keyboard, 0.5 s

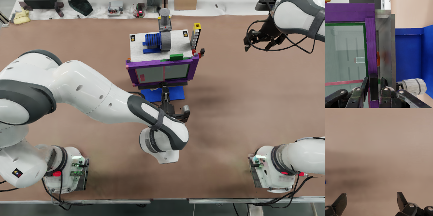R 410 603 496, 0 100 0, 100 0 2, 84. L 3 714 375, -8 13 99, 0 99 -13, 21. Camera 935, -1 94 35, 100 1 0

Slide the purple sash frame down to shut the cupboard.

L> r1 x1
